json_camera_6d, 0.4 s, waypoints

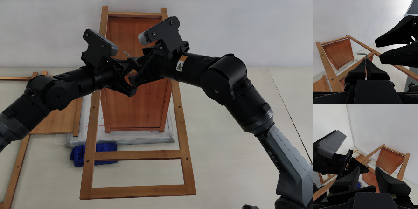R -38 -108 572, -67 -27 69, 70 -55 46, 41. L -69 -96 619, 59 -33 74, 75 57 -35, 3. Camera 860, 8 -60 -80
{"right": {"position": [-0.038, -0.108, 0.572], "rotation": [-0.254, -0.788, -0.560, 0.696, -0.551, 0.460], "gripper": 0.041}, "left": {"position": [-0.069, -0.096, 0.619], "rotation": [0.306, -0.754, -0.581, 0.746, 0.569, -0.346], "gripper": 0.003}}

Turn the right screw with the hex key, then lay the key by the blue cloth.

{"right": {"position": [-0.063, -0.117, 0.594], "rotation": [-0.252, -0.790, -0.559, 0.701, -0.547, 0.457], "gripper": 0.020}, "left": {"position": [-0.070, -0.096, 0.619], "rotation": [0.305, -0.754, -0.582, 0.745, 0.569, -0.347], "gripper": 0.000}}
